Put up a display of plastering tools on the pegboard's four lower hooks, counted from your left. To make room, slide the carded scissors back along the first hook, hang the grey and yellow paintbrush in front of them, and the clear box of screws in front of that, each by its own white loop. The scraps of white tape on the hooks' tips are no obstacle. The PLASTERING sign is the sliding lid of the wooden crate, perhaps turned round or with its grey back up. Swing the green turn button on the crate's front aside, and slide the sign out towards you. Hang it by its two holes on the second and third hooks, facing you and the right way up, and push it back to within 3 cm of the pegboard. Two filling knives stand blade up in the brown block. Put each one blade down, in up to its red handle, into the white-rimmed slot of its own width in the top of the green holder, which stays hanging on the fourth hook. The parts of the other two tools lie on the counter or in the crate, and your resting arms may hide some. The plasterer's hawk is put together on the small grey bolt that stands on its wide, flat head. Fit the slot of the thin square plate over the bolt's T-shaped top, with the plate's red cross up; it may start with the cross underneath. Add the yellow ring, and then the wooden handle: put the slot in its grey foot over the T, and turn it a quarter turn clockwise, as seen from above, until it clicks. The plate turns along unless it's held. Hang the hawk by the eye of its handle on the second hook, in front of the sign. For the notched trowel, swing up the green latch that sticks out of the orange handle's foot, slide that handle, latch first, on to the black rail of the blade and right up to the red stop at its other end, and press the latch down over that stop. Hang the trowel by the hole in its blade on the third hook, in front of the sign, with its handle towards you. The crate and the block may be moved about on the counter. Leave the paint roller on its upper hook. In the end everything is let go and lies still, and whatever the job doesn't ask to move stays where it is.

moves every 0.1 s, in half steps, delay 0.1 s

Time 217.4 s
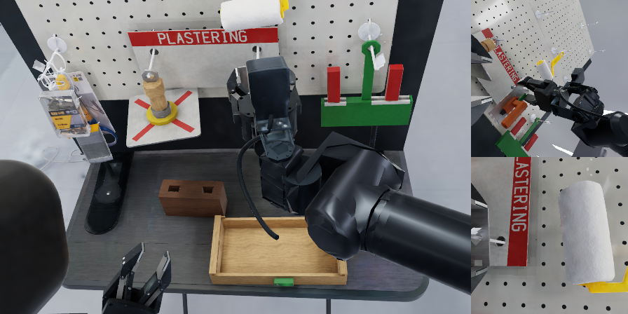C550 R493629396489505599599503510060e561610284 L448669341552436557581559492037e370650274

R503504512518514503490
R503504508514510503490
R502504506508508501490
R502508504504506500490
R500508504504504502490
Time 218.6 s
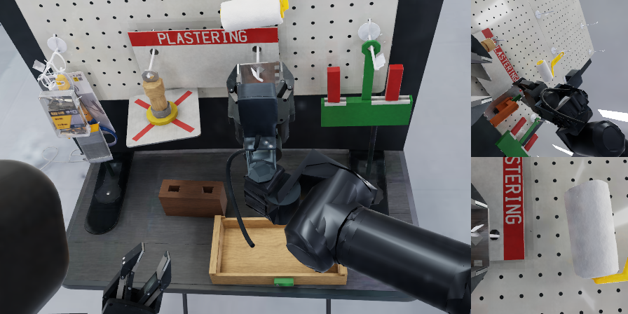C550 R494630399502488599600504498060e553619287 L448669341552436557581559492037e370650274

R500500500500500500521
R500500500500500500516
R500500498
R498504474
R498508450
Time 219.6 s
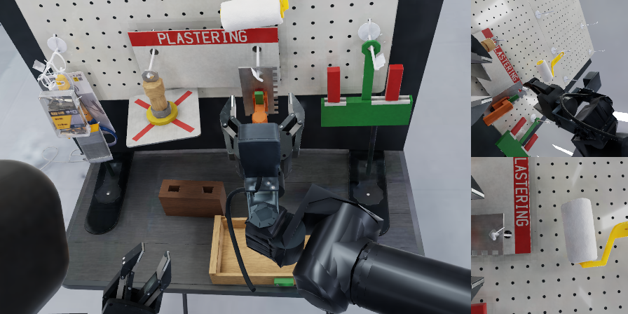C550 R494631384502487599600504498079e558618280 L448669341552436557581559492037e370650274

R523540436494496498500e528498448
R519534458494498498500e517500461
R523536464494496498500
R531540461494494496500
R541556455490496495500
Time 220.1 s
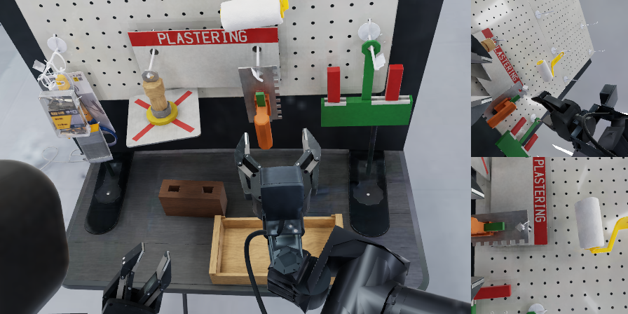C550 R499639370499491600600503502079e564617269 L448669341552436557581559492037e370650274

R524538470494498498500
R522534472494496498500
R526536470494494498500
R532542467494496496500
R524536472494498496500
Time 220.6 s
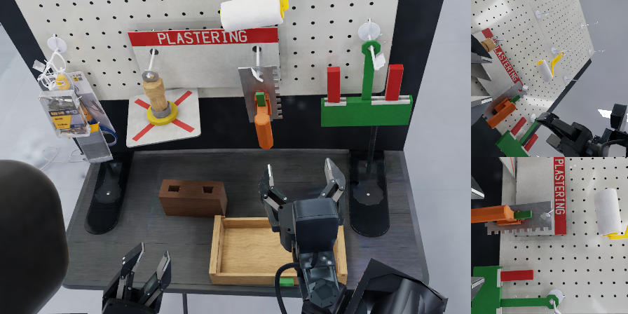C550 R506648362495495600600502505079e568614263 L448669341552436557581559492037e370650274

R515524481
R511518485
R511518487498498498500
R511518487
R511516489496498498500
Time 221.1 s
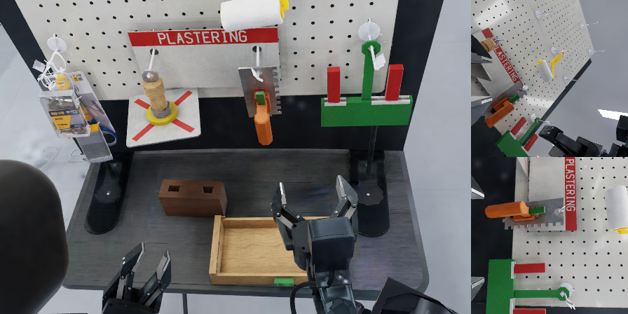C550 R509653358493498600600500507079e570613260 L448669341552436557581559492037e370650274

R509514489
R511514489
R509514489
R507512491498498498500
R504510494
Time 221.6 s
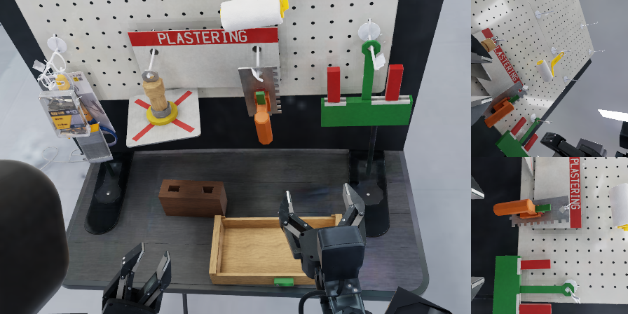C550 R511655356493499600600500507079e570612259 L448669341552436557581559492037e370650274

R502506498
R502504498
hold
hold
hold
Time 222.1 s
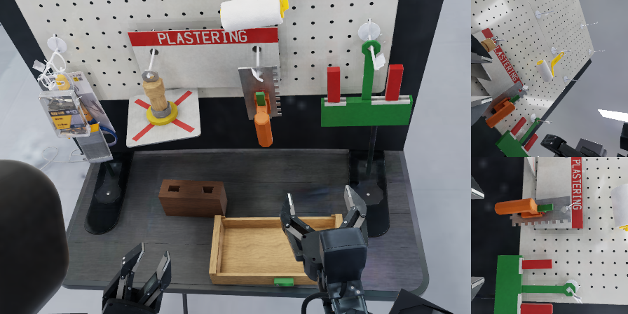C550 R511655356492499600600500508079e570612258 L448669341552436557581559492037e370650274

hold
hold
hold
hold
hold
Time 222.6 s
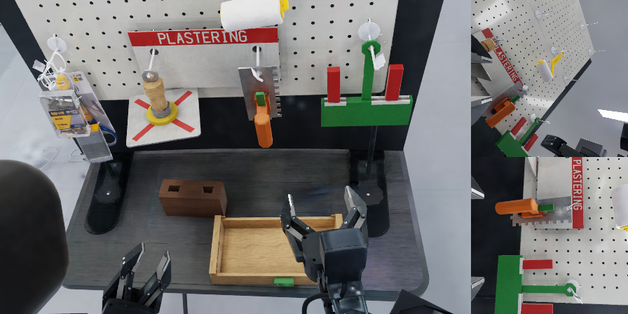C550 R511656356492500600600500508079e571612258 L448669341552436557581559492037e370650274

hold
hold
hold
hold
hold
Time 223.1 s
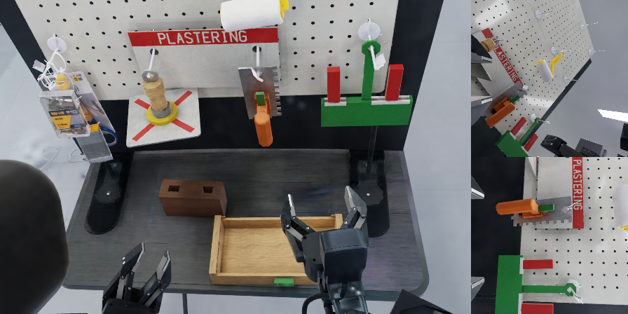C550 R512656356492500600600500508079e571612258 L448669341552436557581559492037e370650274

hold
hold
hold
hold
hold
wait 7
done
